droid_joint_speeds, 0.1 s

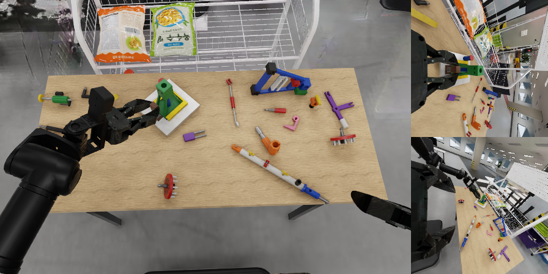R joints 51 -41 -67 -137 -157 67 -46, 264 -261 304, 55 57 -61, 0 -73 -68, 94. L joints -16 37 -27 -90 29 27 -26, 575 144 69, 60 -62 -50, -71 -71 2, 21. Camera 157 10 846, 38 -2 -92, -3 -100 0

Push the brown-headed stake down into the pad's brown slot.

[0.00, 0.00, 0.00, 0.00, 0.00, 0.00, 0.00, 0.00, 0.00, -0.01, -0.02, 0.06, -0.02, -0.05, -0.02, 1.00]
